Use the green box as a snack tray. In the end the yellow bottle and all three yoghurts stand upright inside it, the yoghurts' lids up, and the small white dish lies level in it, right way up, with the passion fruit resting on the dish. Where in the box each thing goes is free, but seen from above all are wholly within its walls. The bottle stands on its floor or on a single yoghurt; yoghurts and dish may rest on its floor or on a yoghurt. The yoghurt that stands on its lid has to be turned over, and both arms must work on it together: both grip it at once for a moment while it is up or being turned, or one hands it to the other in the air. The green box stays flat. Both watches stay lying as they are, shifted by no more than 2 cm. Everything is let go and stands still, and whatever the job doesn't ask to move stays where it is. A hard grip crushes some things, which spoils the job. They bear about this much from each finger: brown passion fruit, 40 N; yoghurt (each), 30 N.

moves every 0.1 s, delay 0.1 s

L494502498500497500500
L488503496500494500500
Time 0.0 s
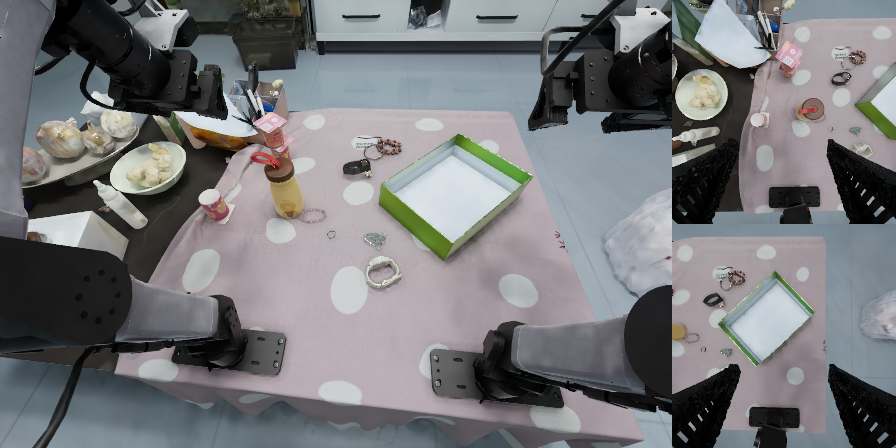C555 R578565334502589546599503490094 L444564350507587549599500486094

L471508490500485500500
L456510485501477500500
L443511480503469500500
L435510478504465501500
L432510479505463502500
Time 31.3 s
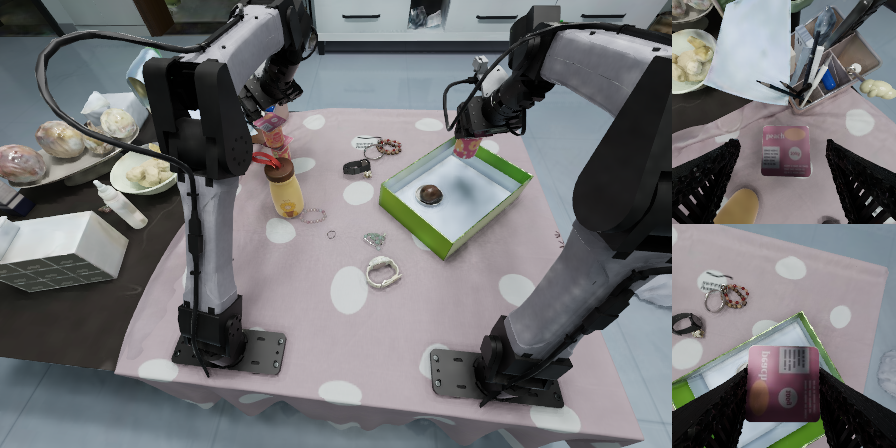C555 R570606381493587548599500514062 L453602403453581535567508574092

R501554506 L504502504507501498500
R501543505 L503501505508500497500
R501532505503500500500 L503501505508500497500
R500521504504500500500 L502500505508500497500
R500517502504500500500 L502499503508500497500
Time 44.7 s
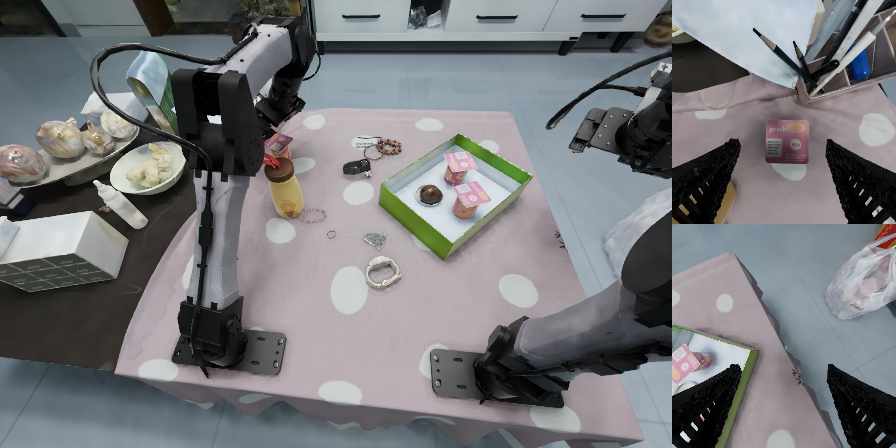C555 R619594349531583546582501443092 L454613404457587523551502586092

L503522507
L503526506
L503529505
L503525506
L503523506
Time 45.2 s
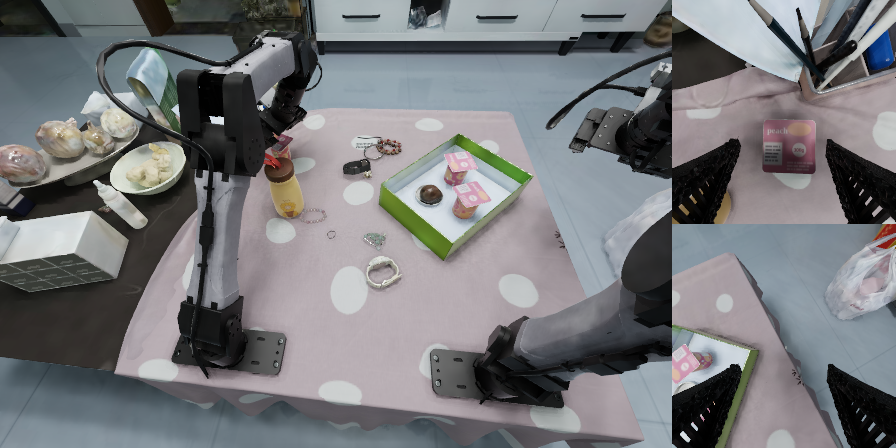C555 R619594349531583546582501443092 L454620403456587522551504586092

L503519505
L503516505503501499500
L503509506503501499495
L503504506504501499495
L503501506503501499493
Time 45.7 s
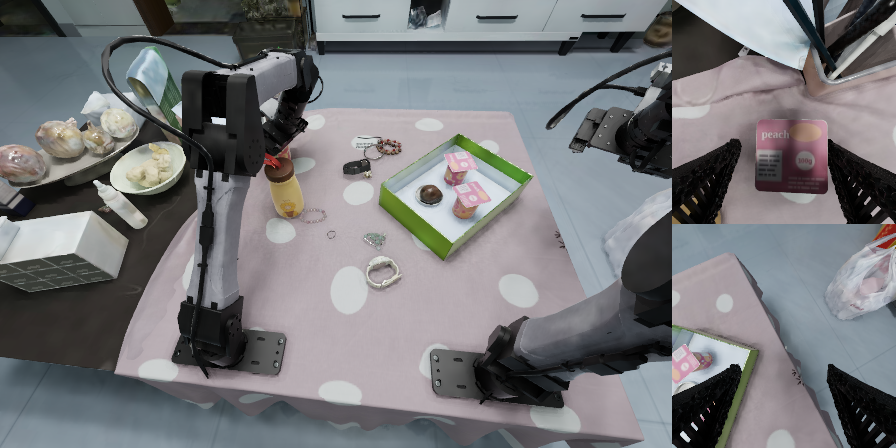C555 R619594349531583546582501443092 L454626403456587521551504586089

L502501504503501499493
L502500504502501500493
L502500503502501500493
L502499503502501500493
L501499502502501500493
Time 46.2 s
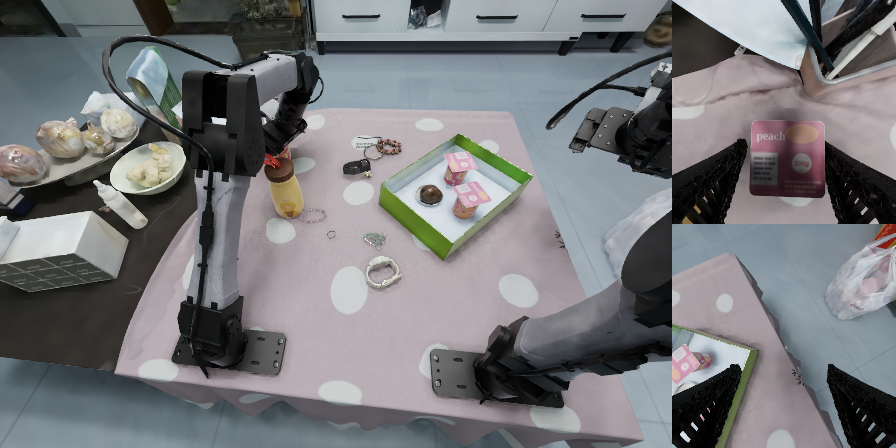C555 R619594349531583546582501443092 L455627404457587523551503586075

L501498501501501500493
L501496501501501500493
L501494501501500500493
L501494501501500500493
L501487501501500500493
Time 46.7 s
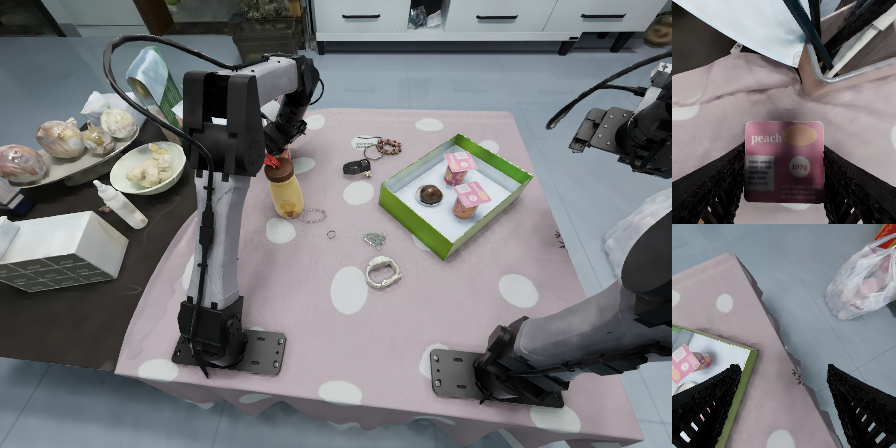C555 R619594349531583546582501443092 L455628404457587524551502586063

L501480501501500500493
L504467499501501500495
L507458496501502500495
L520457485500512500506
L533458475499521500500
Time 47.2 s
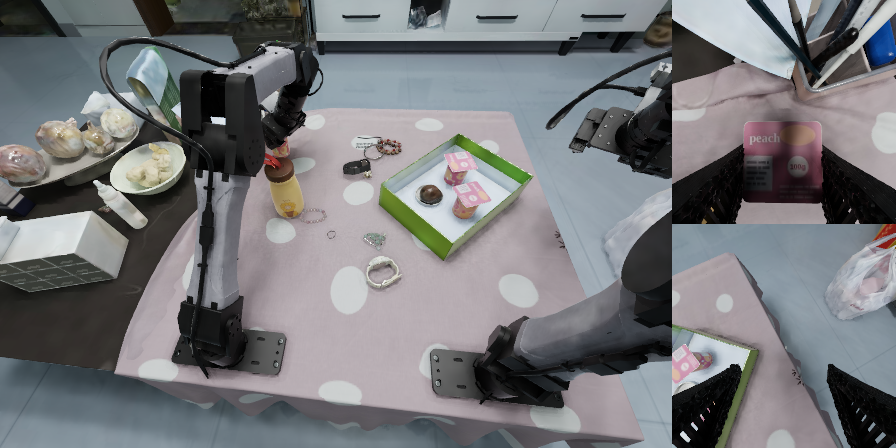C555 R619594349531583546582501443092 L456621405457587526553501585062

L550456464499531500500
L562455465501536499500
L559462471501535498500
L551470479502531497500
L545479481501530497500
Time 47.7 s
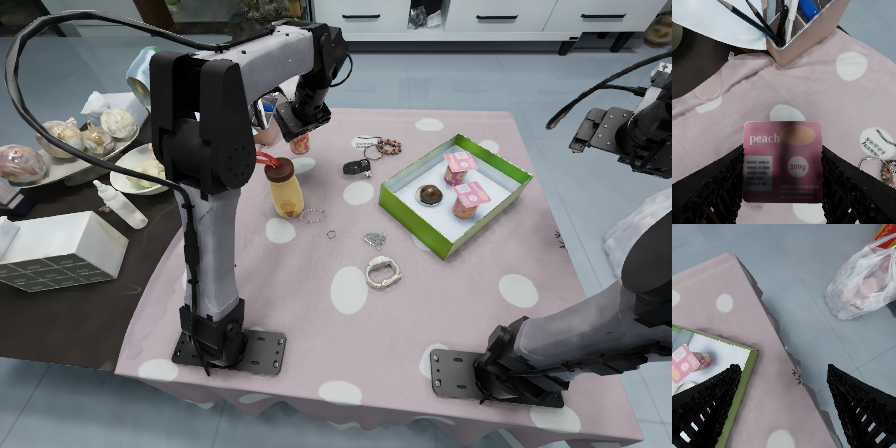C555 R619594349531583546582501443092 L474607391467587538580504560062

L542482481500531497500
L550481477500535496500
L559478474501539495500
L567479469502542495500
L571482467502543495500
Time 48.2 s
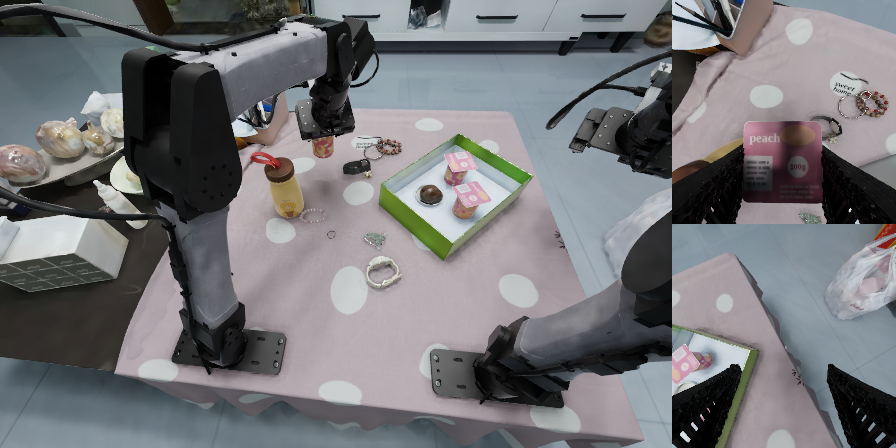C555 R619594349531583546582501443092 L491601381484588545597506522062

L574486465501543495500
L576489463501543494500
L579493460501543494500
L580495457501542494500
L582496457501541493500
